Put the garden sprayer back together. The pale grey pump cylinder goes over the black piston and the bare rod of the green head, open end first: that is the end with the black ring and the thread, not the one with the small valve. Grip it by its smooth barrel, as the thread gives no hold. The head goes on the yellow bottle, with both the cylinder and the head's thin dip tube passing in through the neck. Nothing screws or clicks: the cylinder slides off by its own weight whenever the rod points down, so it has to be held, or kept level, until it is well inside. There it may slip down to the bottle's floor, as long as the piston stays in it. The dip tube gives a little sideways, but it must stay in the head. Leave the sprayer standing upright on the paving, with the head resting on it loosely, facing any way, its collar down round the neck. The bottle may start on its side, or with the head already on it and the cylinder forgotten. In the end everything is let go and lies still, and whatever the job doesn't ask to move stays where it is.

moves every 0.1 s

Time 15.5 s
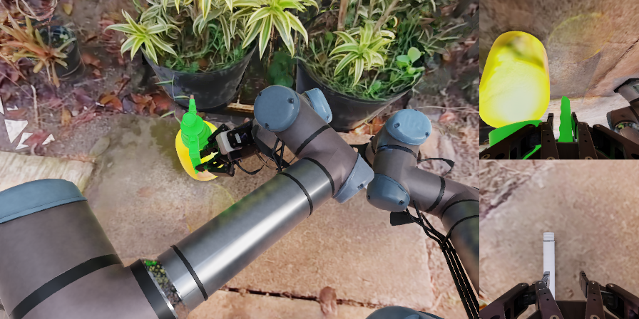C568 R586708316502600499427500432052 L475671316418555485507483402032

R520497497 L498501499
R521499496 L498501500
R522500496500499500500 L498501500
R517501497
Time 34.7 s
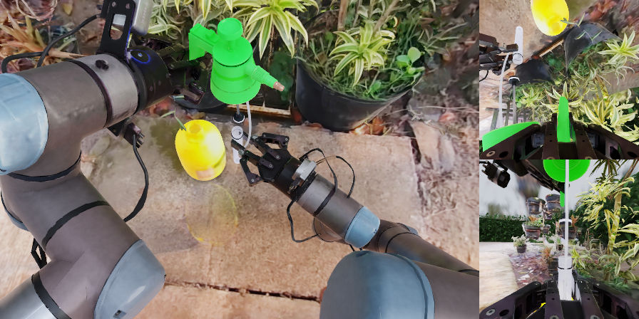C568 R500646321423500563563499577023 L486599335546553571426479564020

R505457497
R504471498
R503484499
R502492500
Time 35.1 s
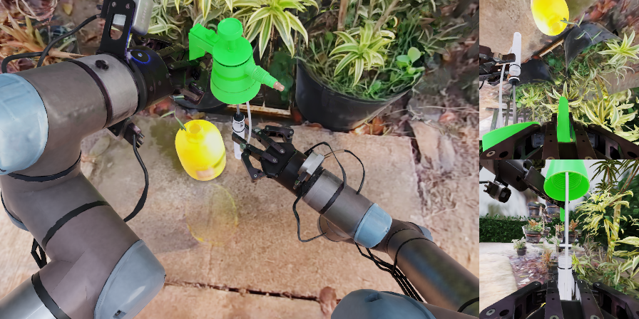C568 R501637321423500563563499577023 L486599335546553571426479564020

R502496500
R502499501
R501500501
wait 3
R500496500
R500491500
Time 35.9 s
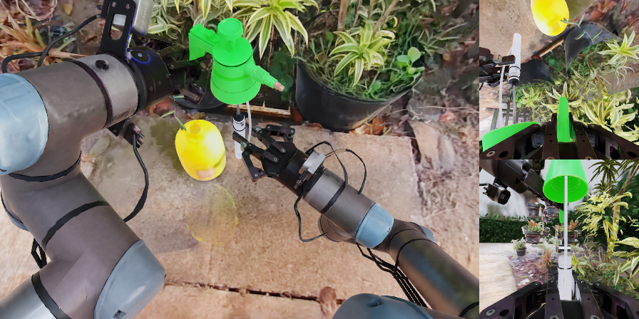C568 R501636321423500564564500577023 L486599335546553571426479564020

R500487500
R500483500
R500482500
R500482500
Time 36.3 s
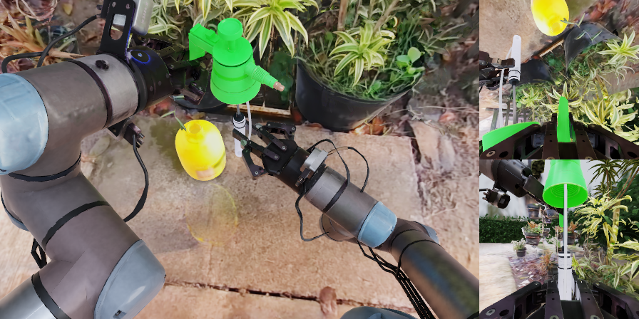C568 R501633321423500564564500577023 L486599335546553571426479564020

R500482500
R500482500
R500481500
R500480500
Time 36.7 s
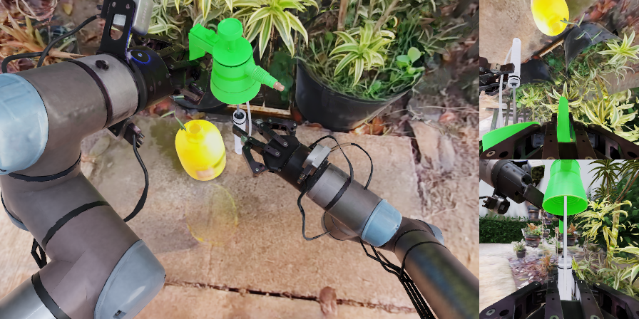C568 R501629321423500564564500577023 L486599335546553571426479564020

R500478500
R500477500
R500477500
R499477499
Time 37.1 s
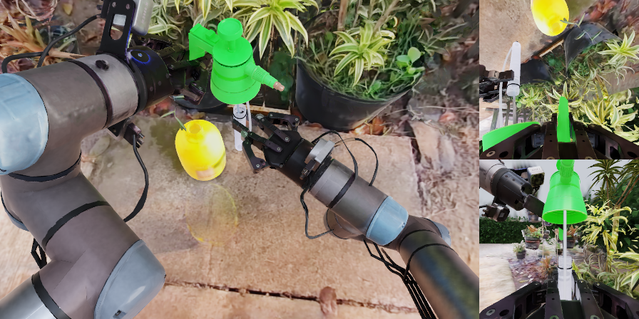C568 R501625321423500564564500577023 L486599335546553571426479564020

R499476499 L500499499
R499475499 L501499499501500501490
R499478499
R499478500 L501498499
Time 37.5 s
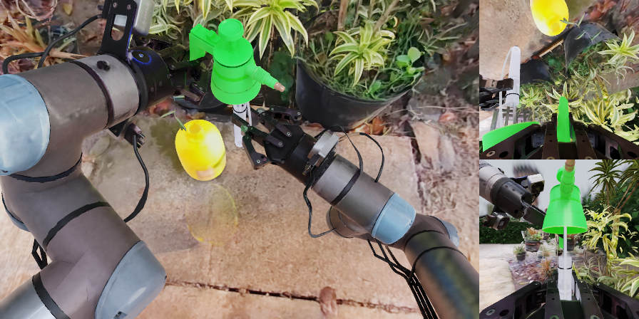C568 R501619321423500564564500577023 L486599335546553571426478564020

R499477500 L502497499501500502490
R500476500 L502496499
R499477500 L502496499501500502490
R499477499 L503494499502501502490
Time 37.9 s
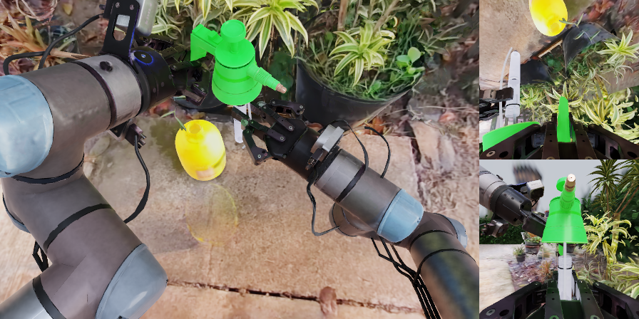C568 R501613321423500564564500577023 L486599335545554572426477563020

R499476499 L503494499502501503490
R500476499 L503494498502501503490
R500476499 L503494498502500503490
R500476499 L503494498502500503490
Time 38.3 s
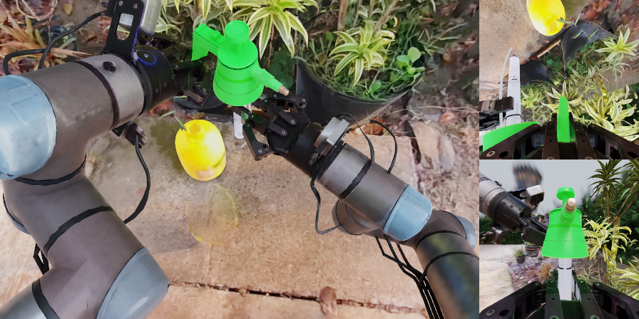C568 R501608321423500564564500577023 L487598334544553572427474563020

R494483502 L497497502
R489490505 L491499505
R484496508 L486501508
R481500509 L482502510
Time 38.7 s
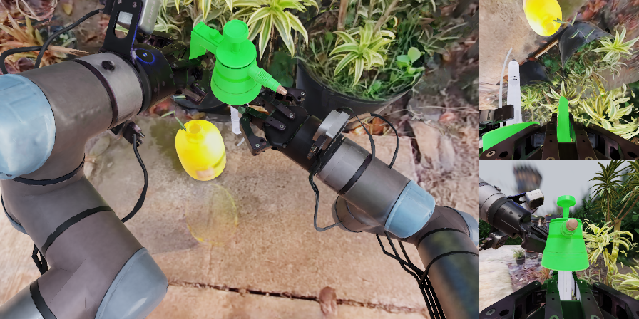C568 R499605322423500564564500577023 L485597335543553573428472563020

R479504511 L481504511
R478505511 L480506512
R478505512 L479506512
R478505511 L479506512
